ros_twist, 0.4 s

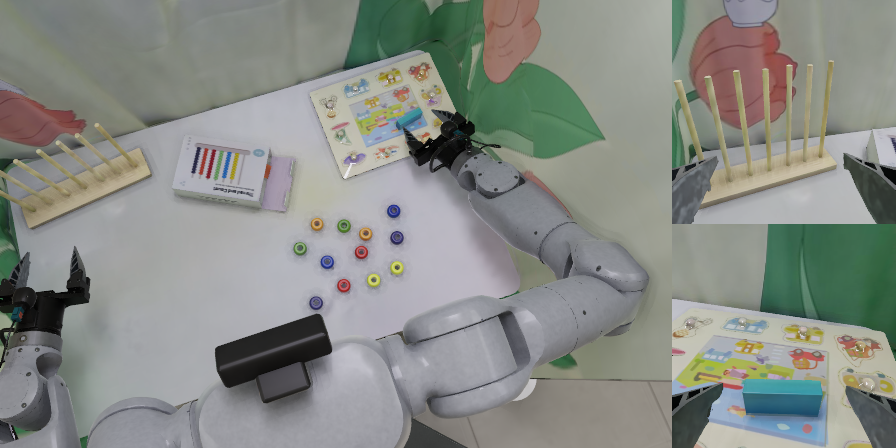R 466 -383 66, 89 22 -41, 24 -97 0, 73. L 366 356 219, 94 -17 -31, -18 -98 0, 78. Camera 25 -47 1195, 24 -8 -97, -31 -95 0

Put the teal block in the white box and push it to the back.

right_twist: {linear: {x: 0.023, y: 0.006, z: -0.026}, angular: {x: 0.00, y: -0.01, z: -0.04}}
right_gripper: {position: 0.074}
left_twist: {linear: {x: 0.000, y: 0.000, z: 0.000}, angular: {x: 0.00, y: 0.00, z: 0.00}}
left_gripper: {position: 0.078}
